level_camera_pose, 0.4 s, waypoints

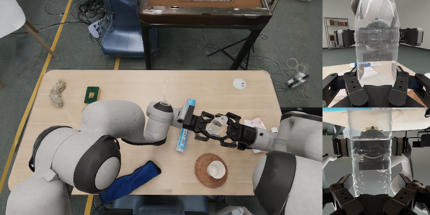R 227 700 226, -95 0 31, -31 -2 -95, 85. L 254 759 219, 94 0 -33, -33 0 -94, 54. Camera 891, 0 91 40, 100 0 0
R557675306405500531469498405085 L563690305594500467467500406054

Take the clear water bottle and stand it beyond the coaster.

R555676308406500533467500406085 L564690305594500467467500406054
